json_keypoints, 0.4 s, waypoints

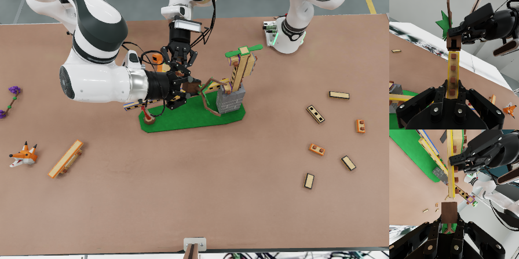R 501 27 425, -28 78 -56, -76 18 63, 36. L 398 -32 339, 90 -7 -43, 12 -91 41, 31. Camera 867 30 1046, -34 -1 -94, 2 100 -2
{"right": {"points": [534.6, -66.2, 492.7, 522.2, 22.1, 407.6, 479.6, 32.2, 442.9]}, "left": {"points": [290.3, -23.6, 389.8, 401.5, -55.6, 349.0, 395.4, -9.1, 328.1]}}

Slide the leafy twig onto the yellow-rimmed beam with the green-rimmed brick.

{"right": {"points": [535.5, -68.5, 492.3, 509.4, 23.3, 418.8, 494.0, 26.8, 431.4]}, "left": {"points": [290.8, -23.5, 390.2, 399.9, -40.7, 342.3, 397.4, -22.5, 334.2]}}
